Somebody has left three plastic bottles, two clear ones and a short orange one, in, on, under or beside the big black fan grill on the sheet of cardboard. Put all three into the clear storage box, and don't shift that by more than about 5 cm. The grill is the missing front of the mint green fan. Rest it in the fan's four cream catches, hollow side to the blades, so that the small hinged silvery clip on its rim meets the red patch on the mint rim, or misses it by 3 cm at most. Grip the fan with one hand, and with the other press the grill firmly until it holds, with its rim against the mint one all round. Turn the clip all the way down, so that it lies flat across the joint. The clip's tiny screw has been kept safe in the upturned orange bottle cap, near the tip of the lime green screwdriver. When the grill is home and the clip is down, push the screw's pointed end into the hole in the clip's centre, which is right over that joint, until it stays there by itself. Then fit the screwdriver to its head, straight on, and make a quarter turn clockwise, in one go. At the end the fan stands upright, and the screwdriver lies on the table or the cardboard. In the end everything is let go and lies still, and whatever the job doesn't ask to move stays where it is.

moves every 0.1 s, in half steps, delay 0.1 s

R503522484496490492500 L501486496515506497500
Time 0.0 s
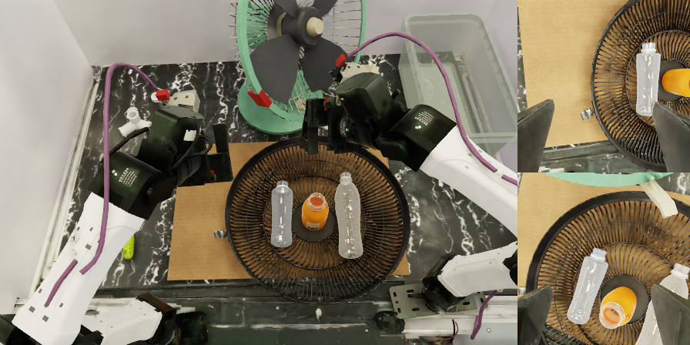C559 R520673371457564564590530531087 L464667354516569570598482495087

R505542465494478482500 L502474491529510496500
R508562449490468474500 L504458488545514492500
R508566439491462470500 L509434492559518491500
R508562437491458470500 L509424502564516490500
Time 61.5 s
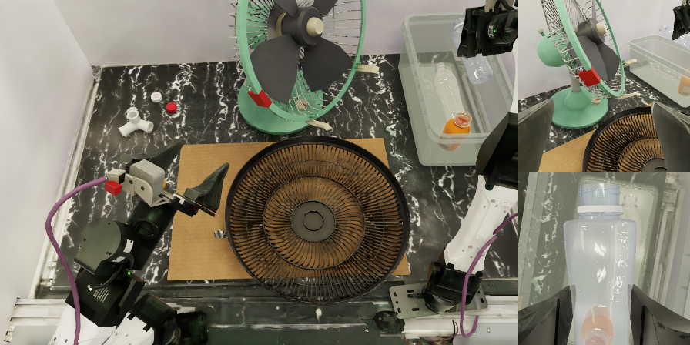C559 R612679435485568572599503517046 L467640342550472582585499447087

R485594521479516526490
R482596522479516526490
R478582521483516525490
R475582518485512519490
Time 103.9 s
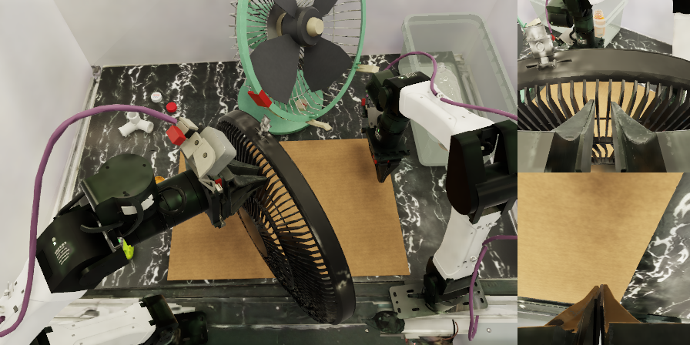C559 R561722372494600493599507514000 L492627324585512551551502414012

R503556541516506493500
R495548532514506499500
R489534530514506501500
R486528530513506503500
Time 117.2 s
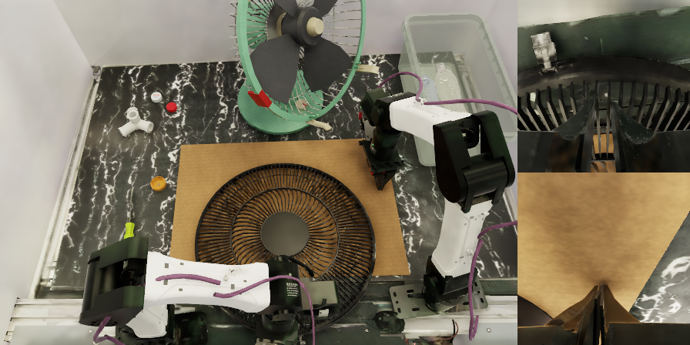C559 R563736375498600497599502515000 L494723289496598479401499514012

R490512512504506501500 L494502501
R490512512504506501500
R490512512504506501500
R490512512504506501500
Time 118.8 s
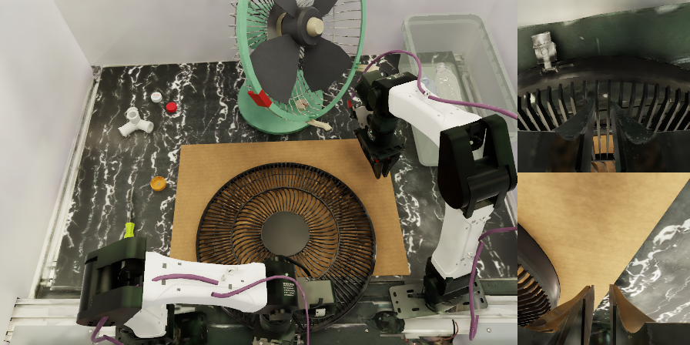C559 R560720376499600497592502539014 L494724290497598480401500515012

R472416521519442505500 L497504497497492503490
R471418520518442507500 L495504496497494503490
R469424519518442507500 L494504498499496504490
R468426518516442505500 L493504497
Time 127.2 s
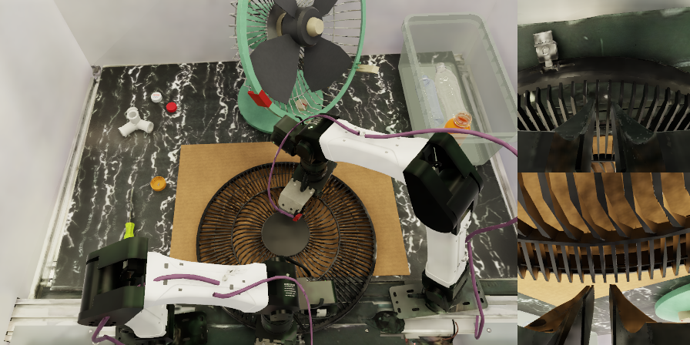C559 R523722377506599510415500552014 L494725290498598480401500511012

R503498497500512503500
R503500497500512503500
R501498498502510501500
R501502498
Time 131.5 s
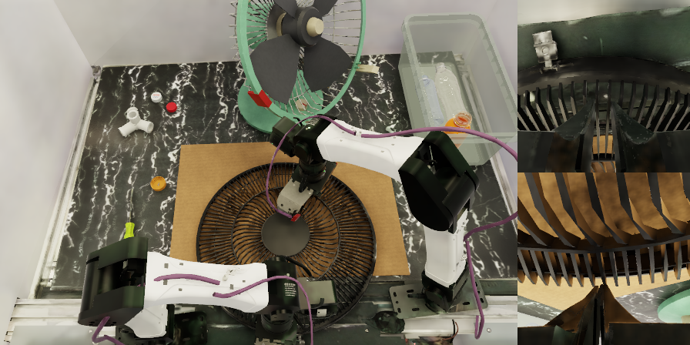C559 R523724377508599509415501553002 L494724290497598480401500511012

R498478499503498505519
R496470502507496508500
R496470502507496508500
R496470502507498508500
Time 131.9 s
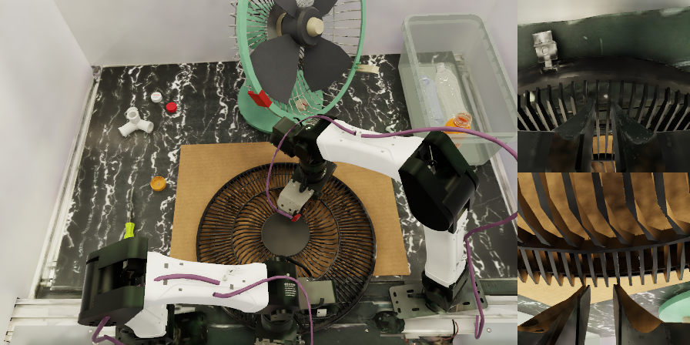C559 R523724376507599509415502553021 L494724290497598480401500511012

R497472503508498506495
R499472504508498506495
R499472504508498506500
R499472504508498506500
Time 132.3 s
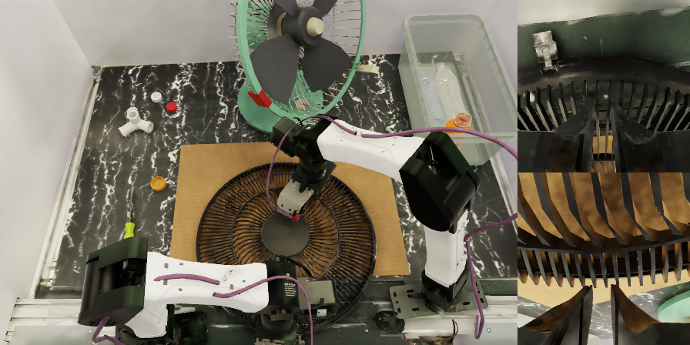C559 R523724376507599509415501553017 L494724290497598480401500511012

R499476504507498503500
R500486503
R504506501
R506518499498500493500
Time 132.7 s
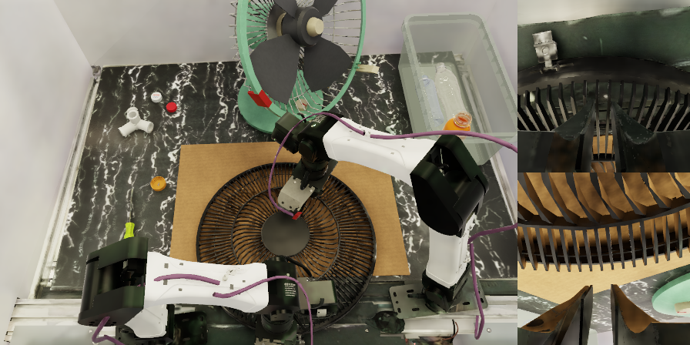C559 R522720377503599512415497552017 L494724290497598480401500511012

R506518499498500493500
R503518503
R503518503
R503518503
R503518503
R503518503
R502518501
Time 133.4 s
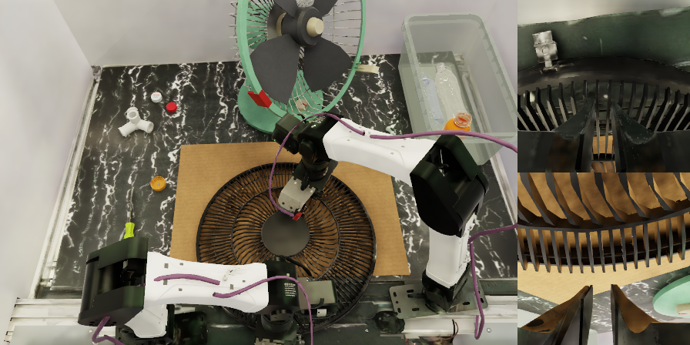C559 R523720376504599511415498552017 L494724290497598480401500511012

R502516501
R500510500
hold
hold
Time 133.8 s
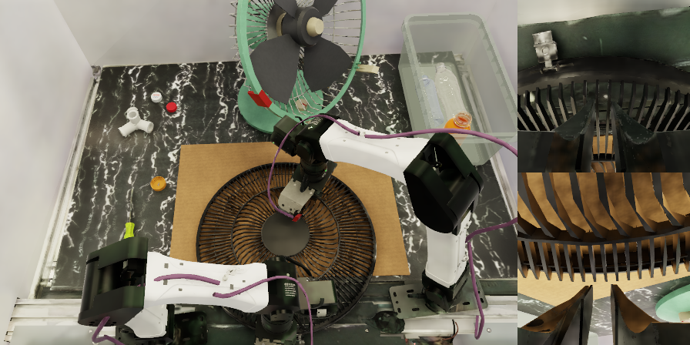C559 R523722376506599510415500552017 L494724290497598480401500511012

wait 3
R502500501
R503500500
hold
R504500501
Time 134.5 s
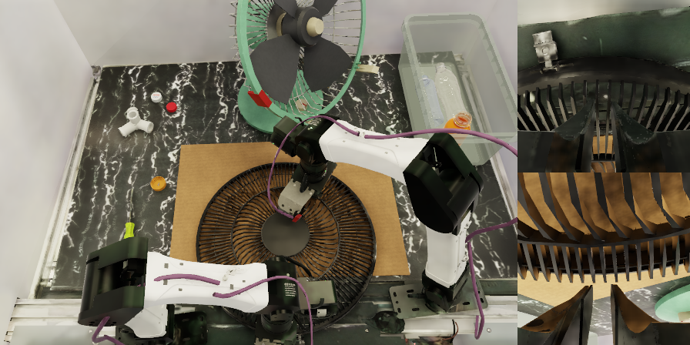C559 R523723376506599510415500552017 L494724290497598480401500511012

R503498503499502502500
R503498503
R503498503
R503498503
R503496503
R505496504
R503496503
R502496501
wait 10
R502500501498500499500
R502504501
R500506500
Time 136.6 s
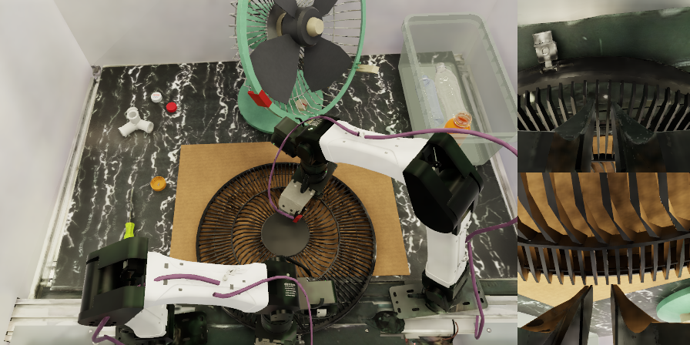C559 R524723376507599510415501552017 L494725290497598479401499512012

R499510502497500497500
R497514500
R498516499497498495500
R498522496494498495500
R499528492492498494500
R500530487489498494500
R500532484488498496500
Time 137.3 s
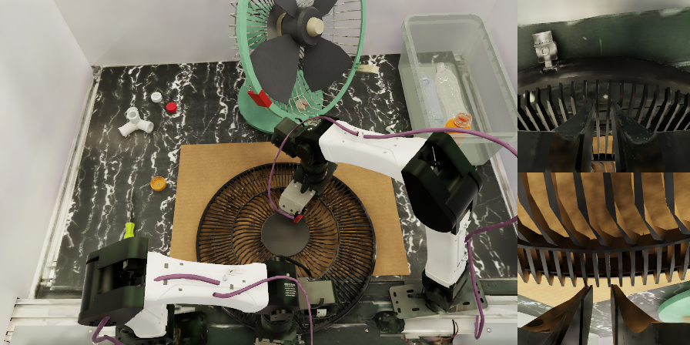C559 R524724376507599509415501552016 L494725290497598479401499512012

R500532484488498496500
R501536480487498494495
R502542478484498495495
R503542477484498495500
R507542472482498493500
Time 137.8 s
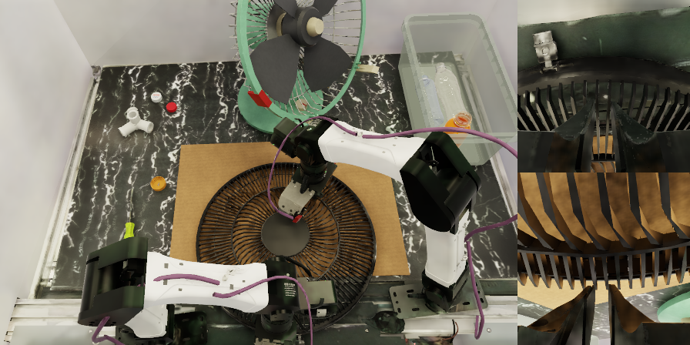C559 R523724376507599509415501552013 L494724290497598479401500512012

R507546469481498492500
R507548469479498491500
R507546469481498492500
R507546469481500492500
R507546469481498492487
R507544469481500492487
R507544469481500492488
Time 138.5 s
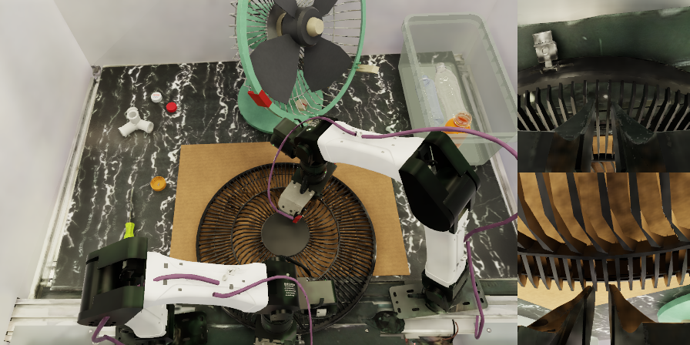C559 R523725376507599508415502552013 L494724290497598479401500512012

R508542471481500492490
R508542471481500492490
R507542469481500492490
R508542471481500492490
R508542471481500492490
R508542471481500492490
R507542469482500493490
R507542469482500493490
R508542471481500492490
R508542471481500492490
R508542471482498493490 L500502500500498500514
R508542471482500493490 L500500500500498500506
R507542469482500493490 L497498487500498500506
R508542471481500492490 L496496476500498500505
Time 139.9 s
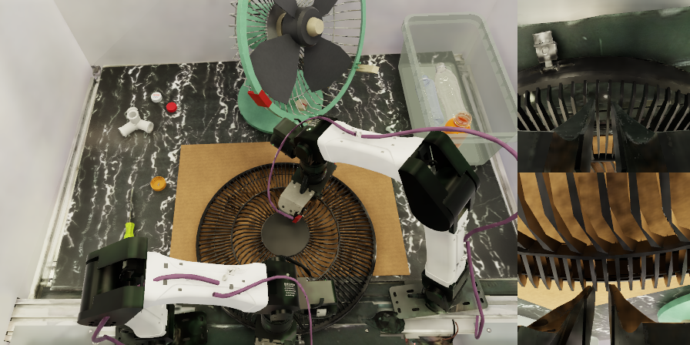C559 R523725376507599508415502552013 L494724290497598479401500512013

R508542471481500492490 L496494466500498500505
R508542471482500493490 L494492457498498499505
R508542471482500493490 L497480459
R508542471482498493490 L503466471501492496500
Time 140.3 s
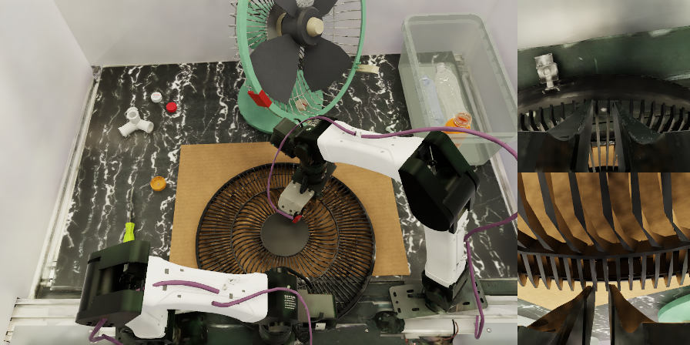C559 R523725376507599508415502552013 L492725283493597478401496515017

R508542471482498493490 L511444483503486490506
R508542471482498493490 L532426490502484478506
R508542471482498493490 L548428498501470467500
R508542471482498493490 L559438504497458459500
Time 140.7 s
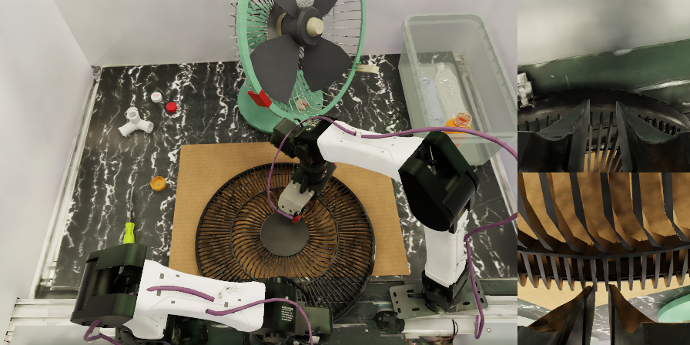C559 R523725376507599508415502552013 L486721280487596477401489509023

R508542471482498493490 L558456508497448456500
R508542471482498493490 L556466510497444456500
R508542471482498493490 L560474512497442456500
R508542471482498493490 L567472513497440453500
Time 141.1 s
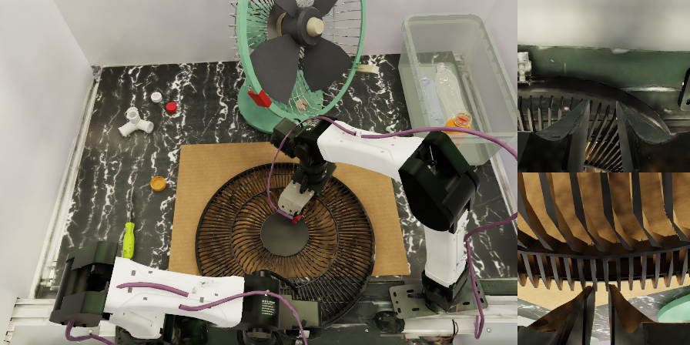C559 R523725376507599508415502552013 L484719280497597474401494487023

R508542471482498493490 L572470512496440451500
R508542471482498493490 L574468514495438449500
R508542471482498493490 L575466515495438449500
R508542471482498493490 L577464516496436448500
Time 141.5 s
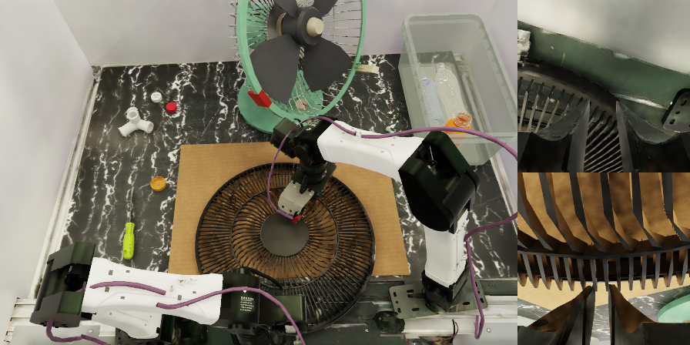C559 R523725376507599508415502552013 L483719280511596474408500462023

R508542471482498493490 L577464519498436449500
R508542471482498493490 L579462520499436448500
R508542471482498493490 L579458526500436449500
R508542471482498493490 L581456527502434447500
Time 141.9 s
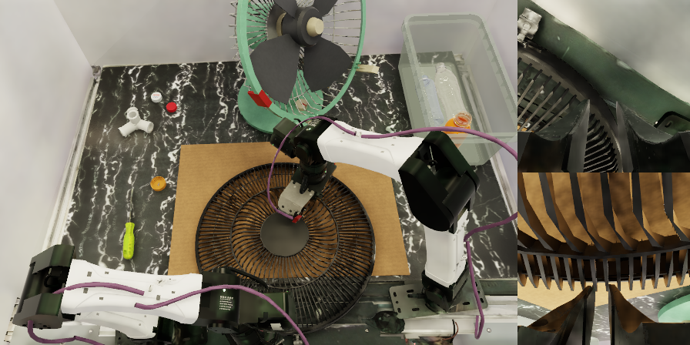C559 R523725376507599508415502552013 L483720280524594475421504439023

R508542471482498493490 L580454529503434446500
R508542471482498493490 L580454529503432446500
R508542471482498493490 L580450529503432446500
R508542471482498493490 L583446528501432444500
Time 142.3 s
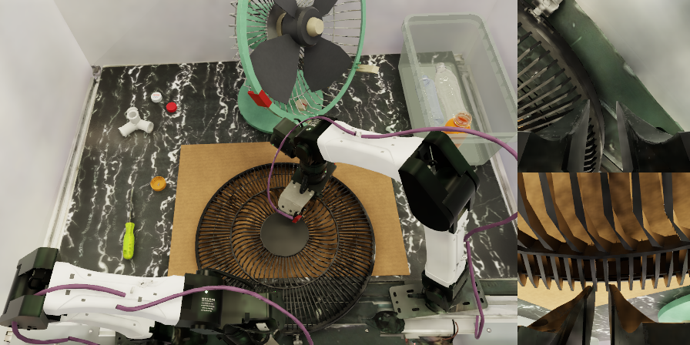C559 R523725376507599508415502552013 L483720282536592483441508420023

R508542471482498493490 L583444528501432444500
R508542471482498493490 L580444529503432443500
R508542471482498493490 L580440529503432443500
R508542471482498493490 L580438529501430442500
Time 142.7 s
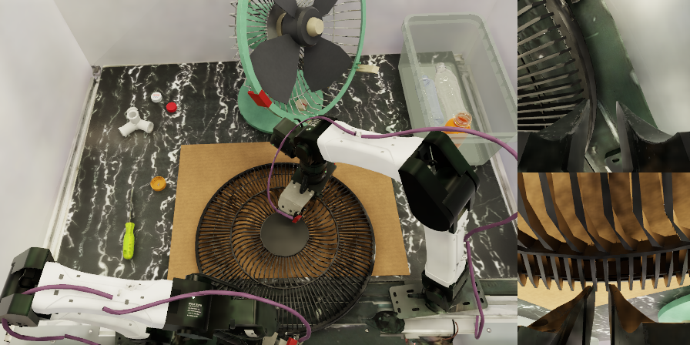C559 R523725376507599508415502552013 L483721283545589493463512408023

R508542471482498493490 L580436529499428440500
R508542471482498493490 L577436529499428440500
R508542471482498493490 L577434529499428440500
R508542471482498493490 L575432528498426439500
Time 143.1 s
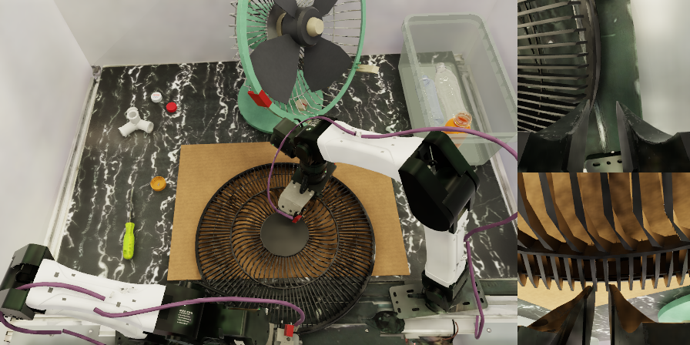C559 R523725376507599508415502552013 L483721284551586507489514402023

R508542471482498493490 L575430528499426438500
R508542471482498493490 L573430528498426436500
R508542471482498493490 L573430528498424436500
R508542471482498493490 L570430528496424435500
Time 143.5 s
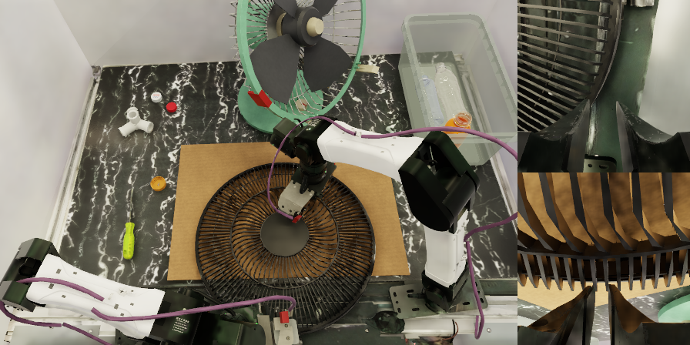C559 R523725376507599508415502552013 L484721286554582521516515402023

R508542471482498493490 L568430527496424438493
R508542471482498493490 L564432526496424438493
R508542471482498493490 L561434526497424441494
R508542471482498493490 L560430525496426438500
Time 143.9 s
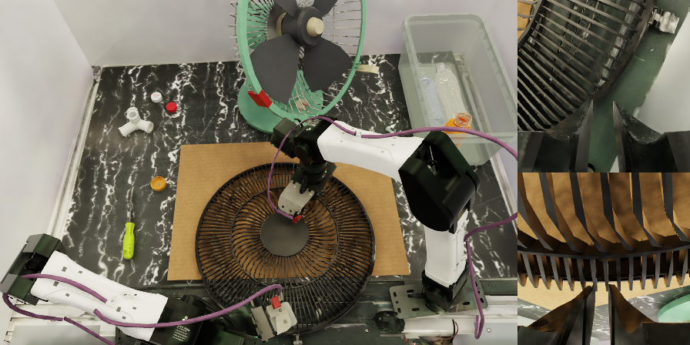C559 R523725376507599508415502552013 L484721288553577536543512411017

R508542471482498493490 L561426523496426438500
R508542471482498493490 L565420522496426435500
R508542471482498493490 L566418520497428433500
R508542471482498493490 L562422519497428433500
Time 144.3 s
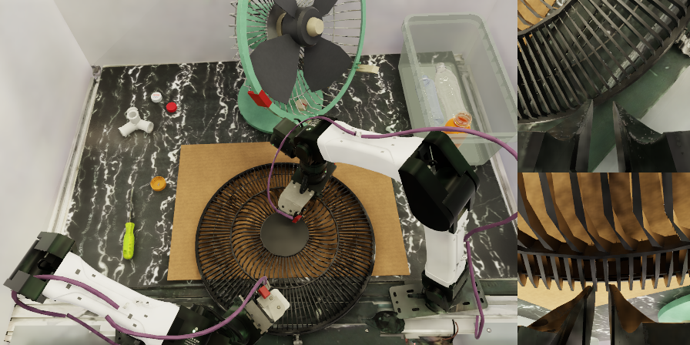C559 R523725376507599508415502552013 L484720290545574550568508427016

R508542471482498493490 L559426519499430435500
R508542471482498493490 L560426518498430436500
R508542471482498493490 L559430517499432438500
R508542471482498493490 L559432517501434439500
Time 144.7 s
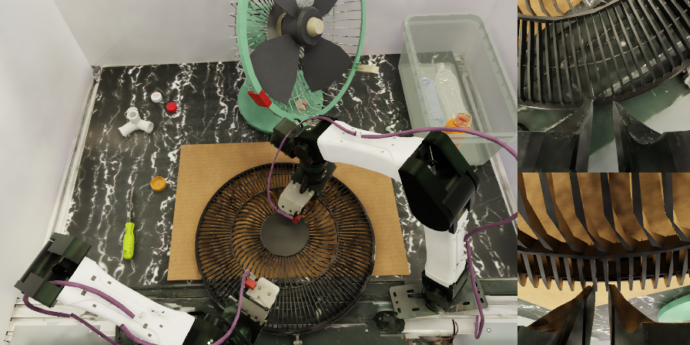C559 R523725376507599508415502552013 L484719292535571562587501451016

R508542471482498493490 L554448516507446447500
R508542471482498493490 L556458514511458455500
R508542471482498493490 L555462511513472459500
R508542471482498493490 L561462508515484463500
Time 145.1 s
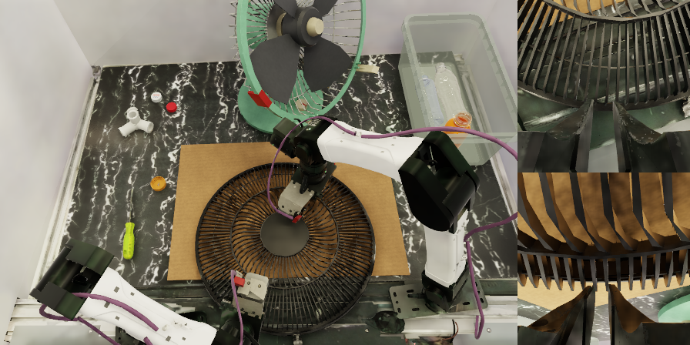C559 R523725376507599508415502552013 L482719293521568570596499472016

R508542471482498493490 L566462504513494464500
R508542471482498493490 L567464503515498469500
R508542471482498493490 L567468503515502471500
R508542471482498493490 L568470501514502473500
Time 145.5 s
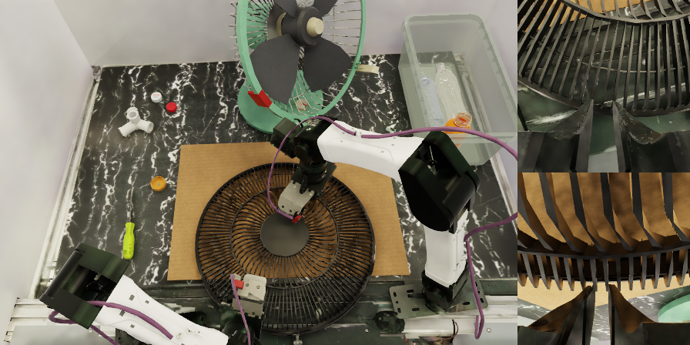C559 R523725376507599508415502552013 L481721294517567573597502476016

R508542471482498493490 L568470501514504470500
R508542471482498493490 L570464500512504469500
R508542471482498493490 L570462500511504465500
R508542471482498493490 L570462500511504465500
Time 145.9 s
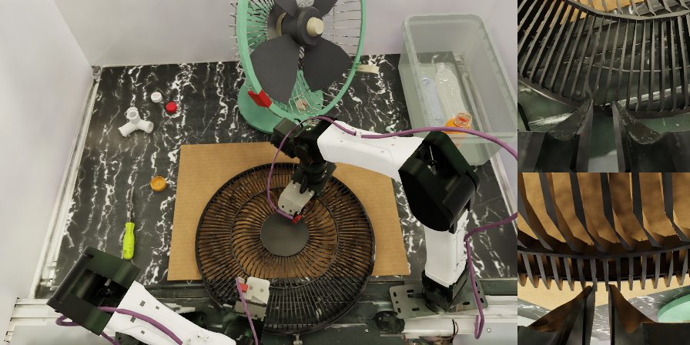C559 R523725376507599508415502552013 L481722294515566574597506475016

R508542471482498493490 L570462500509504464500
R508542471482498493490 L568462501509504464500
R508542471482498493490 L568462501509502464500
R508542471482498493490 L567464500511504465500
